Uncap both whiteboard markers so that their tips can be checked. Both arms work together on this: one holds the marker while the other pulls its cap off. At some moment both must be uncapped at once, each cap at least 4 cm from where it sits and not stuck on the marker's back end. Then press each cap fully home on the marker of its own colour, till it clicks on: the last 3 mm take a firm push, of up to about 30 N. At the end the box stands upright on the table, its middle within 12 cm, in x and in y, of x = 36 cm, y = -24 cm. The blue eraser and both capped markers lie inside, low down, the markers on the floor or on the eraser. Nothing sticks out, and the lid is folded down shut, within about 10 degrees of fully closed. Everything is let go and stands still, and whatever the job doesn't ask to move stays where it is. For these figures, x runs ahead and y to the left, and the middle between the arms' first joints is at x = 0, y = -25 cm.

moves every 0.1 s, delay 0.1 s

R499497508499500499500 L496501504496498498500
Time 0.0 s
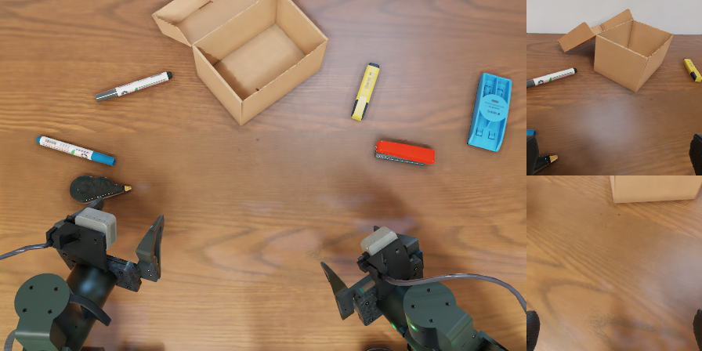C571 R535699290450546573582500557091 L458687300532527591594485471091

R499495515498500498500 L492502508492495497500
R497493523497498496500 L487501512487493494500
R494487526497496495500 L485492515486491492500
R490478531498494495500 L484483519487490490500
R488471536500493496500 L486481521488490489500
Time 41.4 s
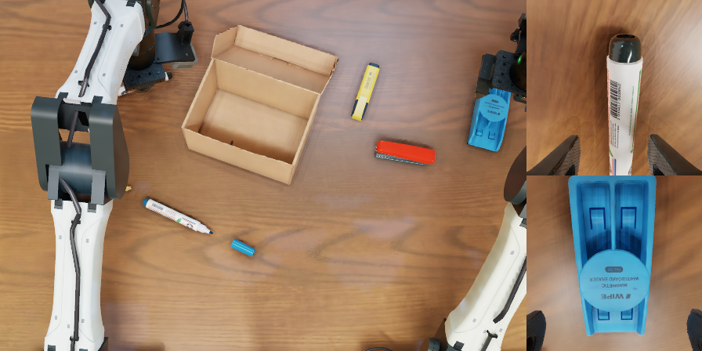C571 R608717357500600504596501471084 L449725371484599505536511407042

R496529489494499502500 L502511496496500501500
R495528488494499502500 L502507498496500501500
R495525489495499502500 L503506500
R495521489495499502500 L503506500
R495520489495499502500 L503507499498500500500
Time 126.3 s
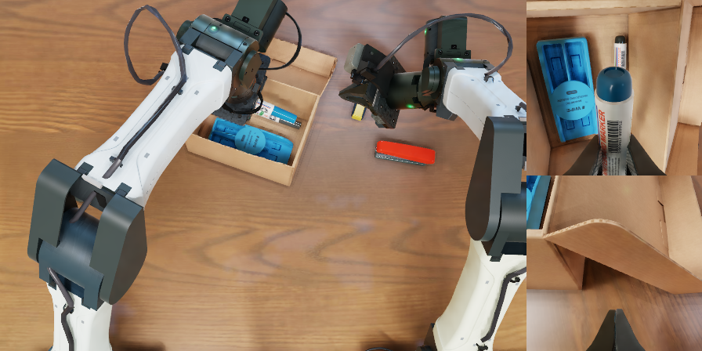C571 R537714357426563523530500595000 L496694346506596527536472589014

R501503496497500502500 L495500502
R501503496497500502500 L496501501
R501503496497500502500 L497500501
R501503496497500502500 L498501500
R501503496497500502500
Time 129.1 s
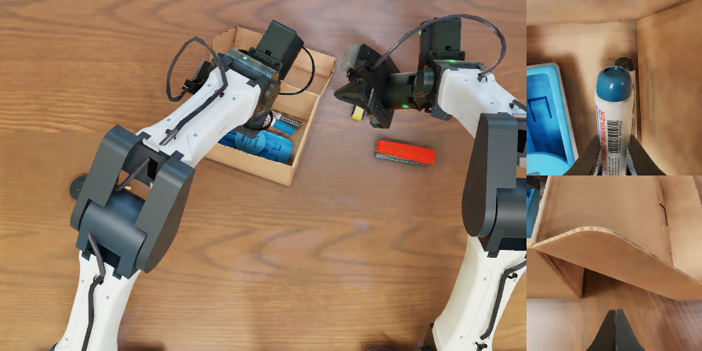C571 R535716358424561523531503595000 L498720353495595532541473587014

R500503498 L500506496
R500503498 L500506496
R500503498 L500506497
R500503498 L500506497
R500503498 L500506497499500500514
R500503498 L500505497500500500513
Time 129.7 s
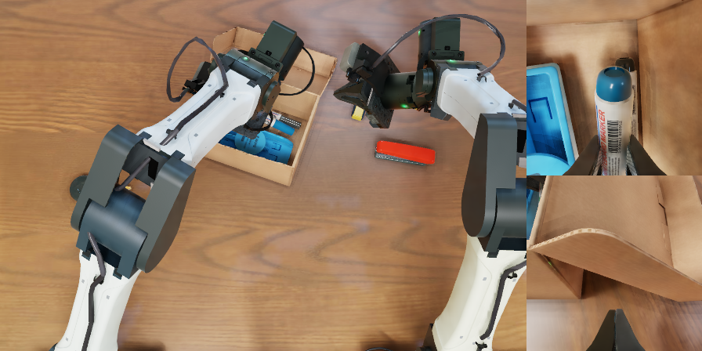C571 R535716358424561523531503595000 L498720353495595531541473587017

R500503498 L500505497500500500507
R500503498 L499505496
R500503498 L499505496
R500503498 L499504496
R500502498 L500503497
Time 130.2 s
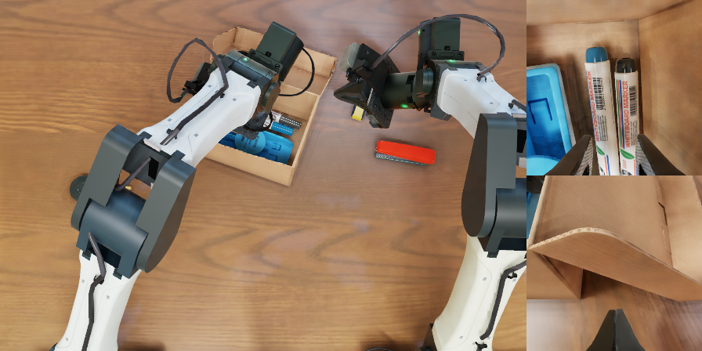C571 R535716358425562523532503595000 L498721353495595532541473587027

R500502497 L500502497
R500502497 L500494498
R500502497 L501485499
R500501498 L501470499
R500501498 L503455502
L505456504504500498500
L504449501505500497500
L502442496505500496500
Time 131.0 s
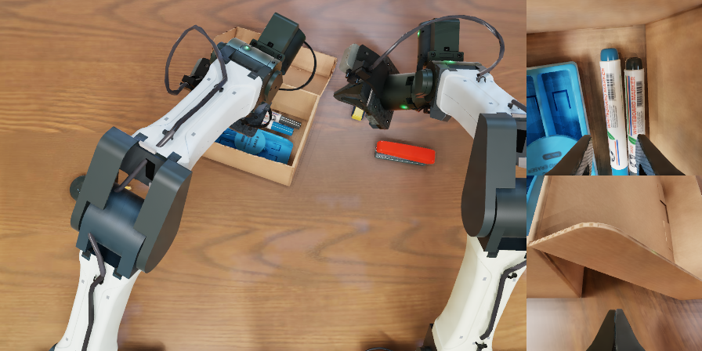C571 R535716358425562523532503595000 L496715350492596526541480589027

L501439494506500496500
L499441488503499494508
L495448479498498493508
L498462484498498493500
L498474480495496490513
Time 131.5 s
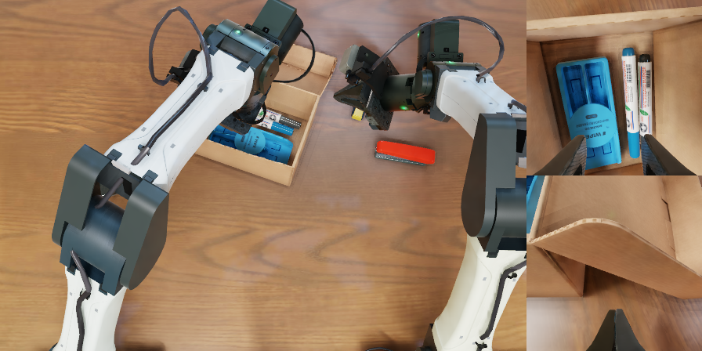C571 R535717357425562523532504595000 L493701343490597521542485590034

L494483472490495489513
L493485474490495490506
L491489475490494491508
L492493474490494491508
L494500477492495493500
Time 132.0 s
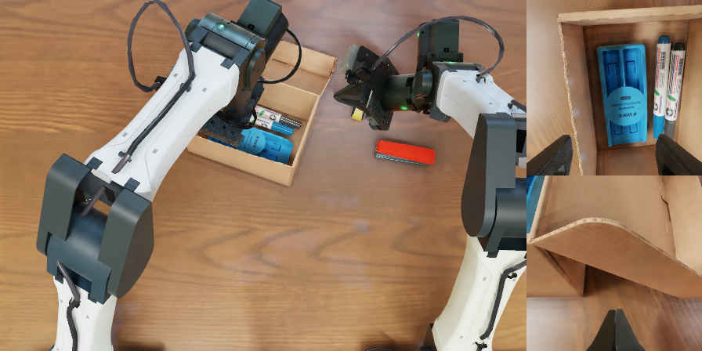C571 R535717357425562523532504595000 L491698335495600508538494592053

L497504485495496493500
L499508491498497494500
L500509495500497495500
L500507496500497495500
L500504496500498496500
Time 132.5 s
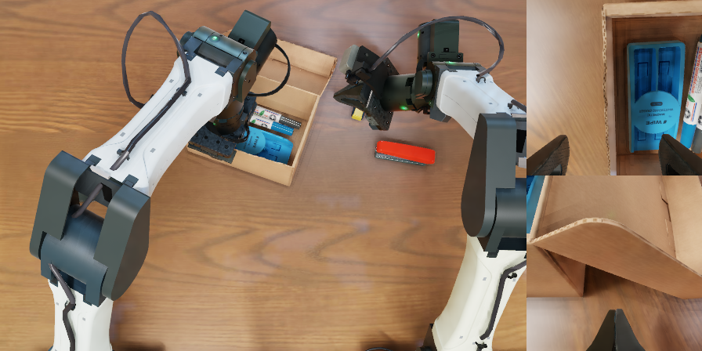C571 R535717357425562523532504595000 L489704330497600501536500593054

L500500497500498496500
L500500497501498496500
L500502498501498496500
L499503496500498496500
L500502497500498496500
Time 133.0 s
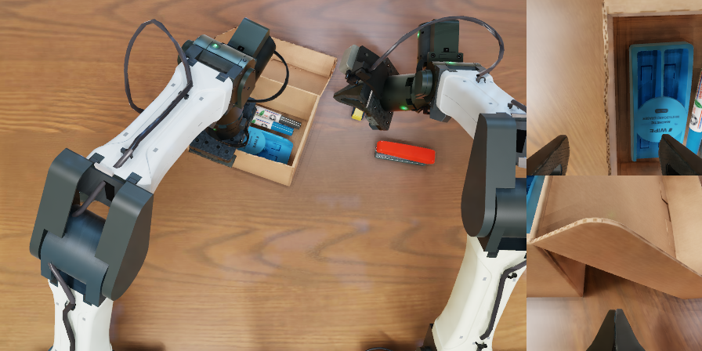C571 R535717357425562523532504595000 L489707330498600501536499593054

L500501497500498496500
L500499498500498496500
L499498498500498497500
L499497498500498497500
L500497498500498497500
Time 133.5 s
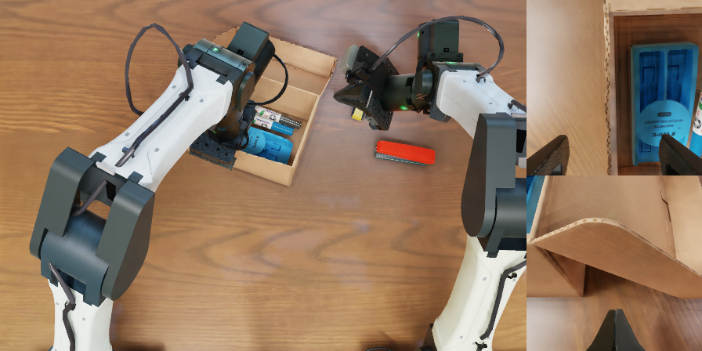C571 R535717357425562523532504595000 L489709330498600501536499593054

L500497498500498497500
L499497498500498497500
L499497498500498497500
L499497498500498497500
L500497498500498497500
L500497498500498497500
L500496498501498497500
L500496499501498497500
L500495498500498497500
L500493499501498497500
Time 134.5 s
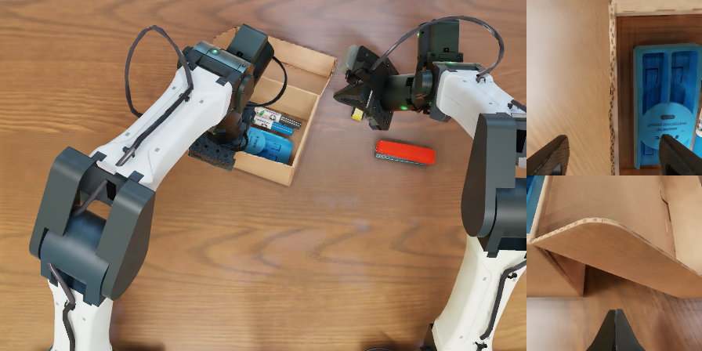C571 R535717357425562523532504595000 L489710330498600501536500593054

L501493499501498497500
L500493499501498497500
L501493499501498497500
L501493499501498497500
L500493499501498497500
L501493499501498497500
L501493499501498497500
L500493499501498497500
L500493499501498497500
L501493499501498497500
L501493499501498497500
L500493499501498497460
L501493499501498497460
L501493499501498497466
L500493499501498497485
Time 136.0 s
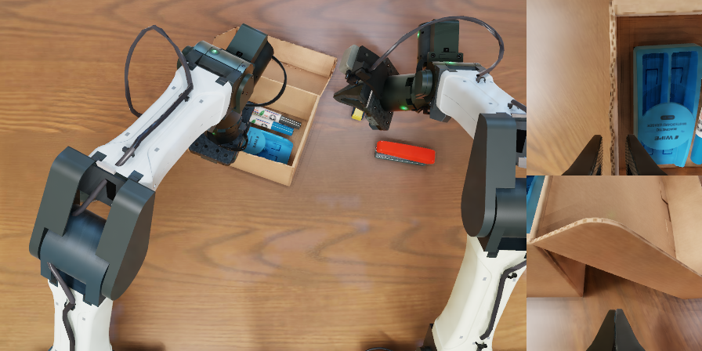C571 R535717357425562523532504595000 L489710330498600501536500593015

L500493499501498497500
L501494498
L500494498
R495502502 L500494498
R489504503 L500494498
R481508504 L500494498
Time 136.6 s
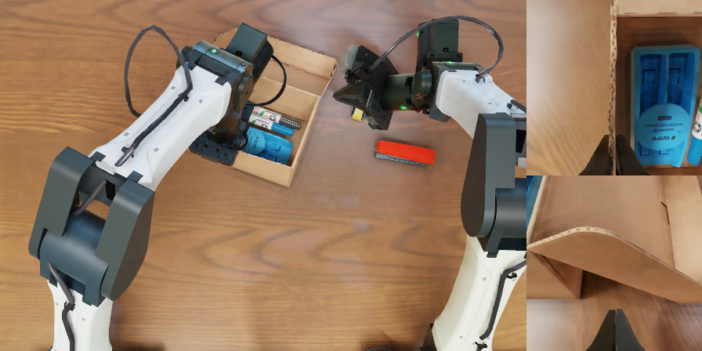C571 R535716358425562523531503595000 L489709330499600501535499594004

R477512503 L501494498
R479513504497501500500 L500494499
R480511504496501500500 L503494499
R487503509495500501500 L504494499
R492494516496499501500 L506494498501503498497
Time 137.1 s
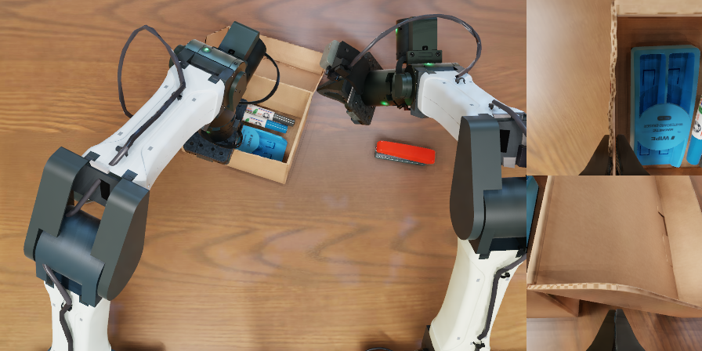C571 R528716360426562525532500595000 L487709330499600502531499595004

R500483529 L506495498500503498497
R505475539 L506495498500503498497
R508470542504499502500 L507494498501504498497
R509468540504498502500 L508494498501505498497
R507479529504498502500 L508495497500505498497
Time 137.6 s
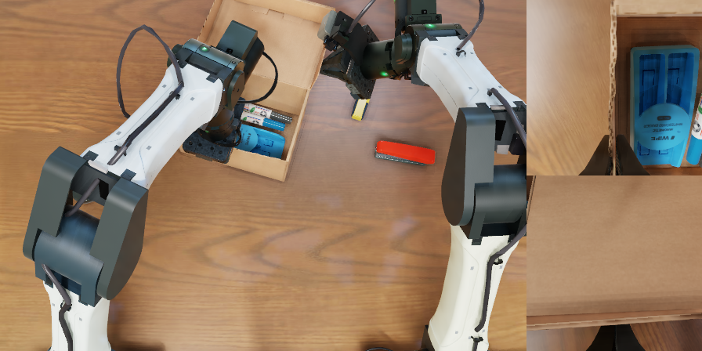C571 R527708368426565520532506595000 L486709331499600502528499596004

R504475519504495503500 L508495497500505498497
R501471509502492503500 L509495497501505498497
R500476509503492503500 L509495497501505498497
R496473505506489503500 L508495497500505498497
R492472497504486503500 L508495497500505498497
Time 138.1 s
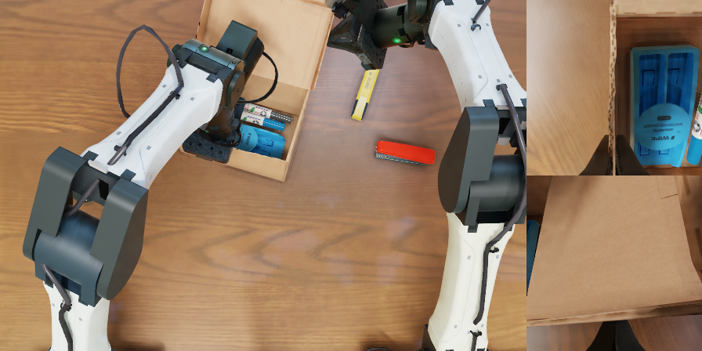C571 R528696372425565516526506596000 L486709331499600502529499596004

R492481499504488503500 L508495497500505498497
R488481497507486504500 L509495497501505498497
R483484489505484504500 L509495497501505498497
R477484484506482504500 L508495497500504498497
R474485485508481505500 L507495497500504498497
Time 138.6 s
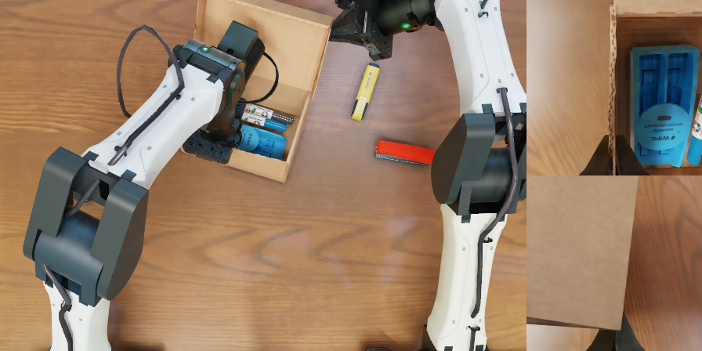C571 R526685367423564505511506599000 L487709331499600502530499595004

R477490487507484504500 L507495498501503498514
R483497491507487504500 L507495499501503498505
R490503495503492503500 L506494498501502498530
R494504497500496502500 L504493499501502499526
R495504498499498502500 L504484500501501499528
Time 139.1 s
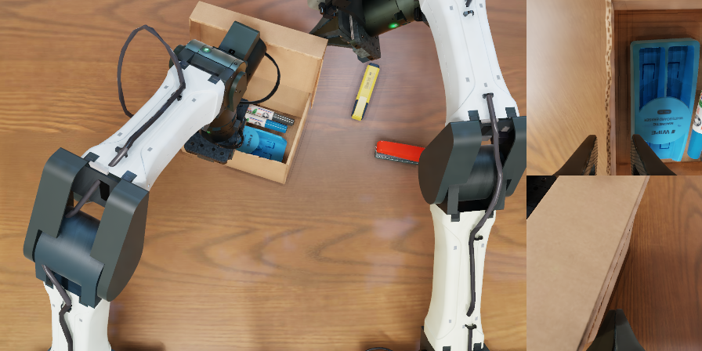C571 R519680361422562496495500600000 L488709330500600501532499595029

R495503498498498502500 L504475502501501499514
R495503495497498501500 L498463500502501499507
R494502495498499501500 L493456498504501498500
R495502497 L493466498504501498500
R496502494 L487473494505500498500
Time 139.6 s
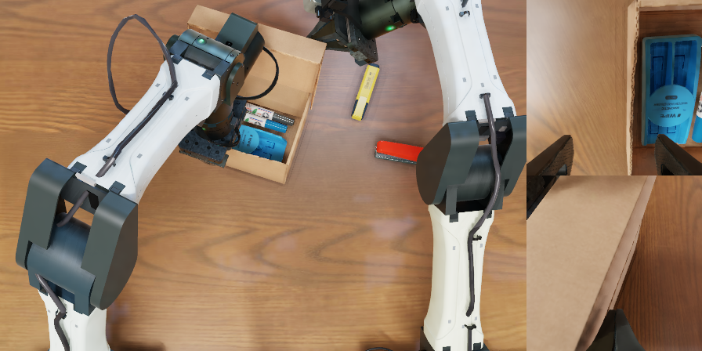C571 R518680359422563494494502600000 L486702327499600498533502594050

R496495492 L478479488503500499500
R496490490 L470483479
R495488486 L466486478
R494490484 L463490477
R494493483500501501500 L462492477
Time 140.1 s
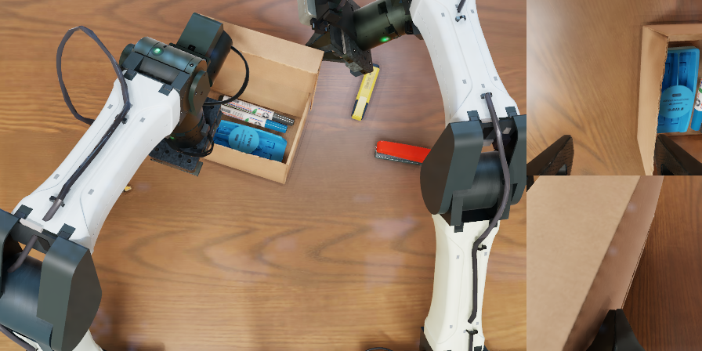C571 R517683355422562493493503600000 L477692321502600503533496594050

R493495481499502501500 L460495481
R492497480499503501500 L459497485
R492498478499504501500 L458500487
R491503473498505501500 L459501488
R490509469497507500500 L459501489499503500500
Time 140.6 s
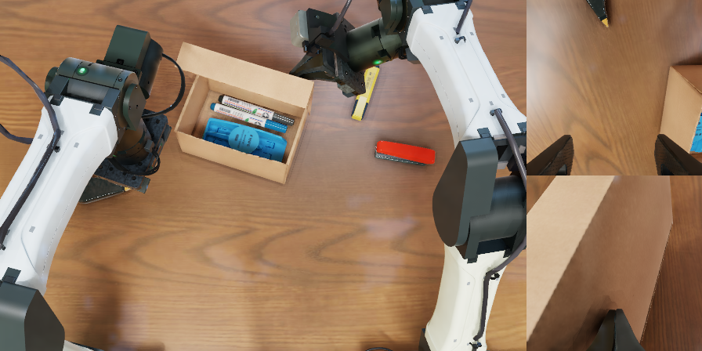C571 R514684349422562495494501600000 L462689315501600504531496595050

R490516467496509500500 L473501492499503500500
R491522467495511499500 L487501495499503500500
R493527471494512499500 L498502497499503500500
R496528477494512499500 L499502497
R499521485494510499500 L499502497
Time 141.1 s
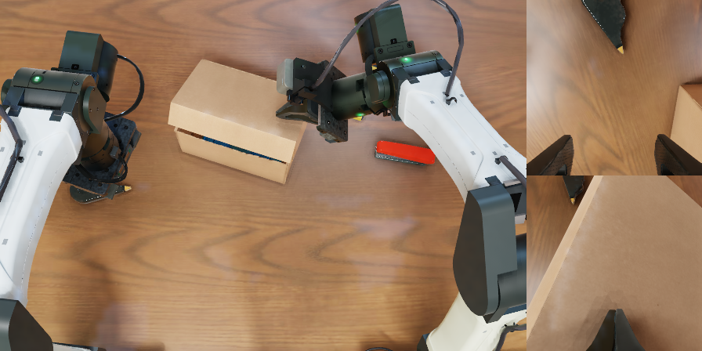C571 R509693335421561504504498600000 L452689312502600504533496594050

R500519490494508499500 L499502498
R500516495496507499500 L499502498
R499515495497505499500 L499502497
R500514496498504499500 L499502497
R500510499499503500500 L499502497
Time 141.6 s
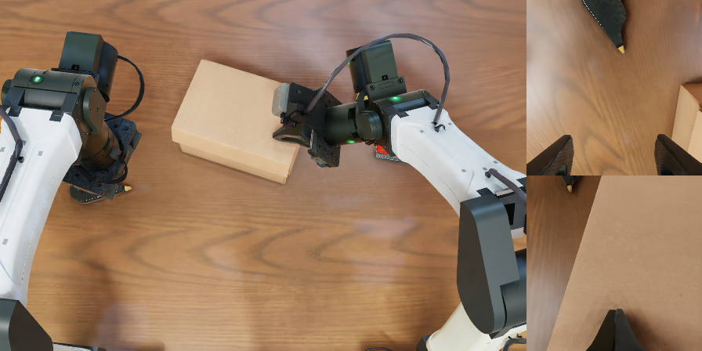C571 R508701331422562508512502599000 L452689312502600504533496594050

R501509500 L499501498
R501508500 L499501498
R501510500
R501512499
R502514499
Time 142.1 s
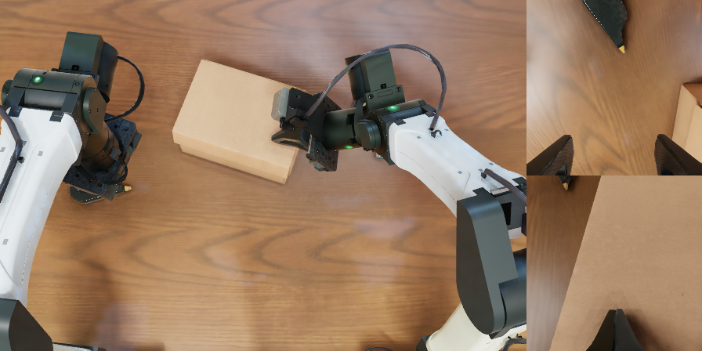C571 R508703331421561510513501599000 L452689312502600503533496594050

R502514498497501498500
R502514498496501498500
R503514498496501497500
R503514498496501497500
R502514498496501498500
R503514498496501498500
R503514498496501497500
R502514498496501497500
R503514498496501498500
R503514498496501498500
R503514498496501497500
R502514498496501497500
R502514498496501498500
R503514498496501497500
R503514498496501497500
R502514498497501498500
R502514498496501498500
R503514498496501497500
R503514498496501497500
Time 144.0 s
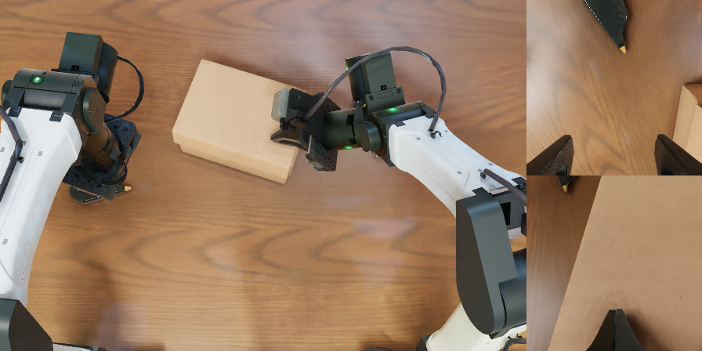C571 R508703332420560511513500599000 L452689312502600503533497594050

R503514498496501497500
R503514498496501497500
R503514498496501497500
R503514498496501497500
R503514498496501497500
R502513499497501498500
R502502500497501498500
R502493500496501497500
R507479498497501498514
R512465499501501499511
R524455495505501501532
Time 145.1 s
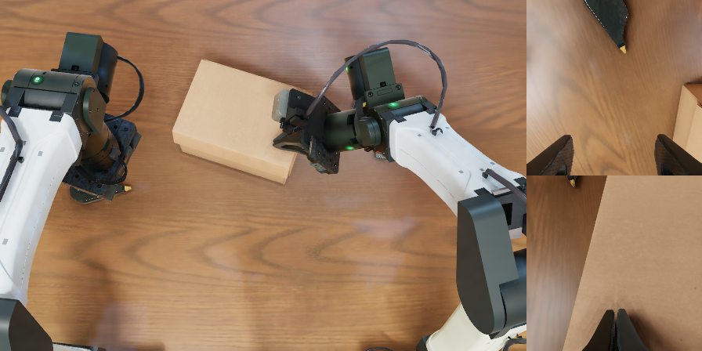C571 R509703328423563505514509599007 L452689312502600503533497594050

R533445496510500502524
R533443499513499504527
R528447500515498505515
R514459504514497506508
R504467507513496506500
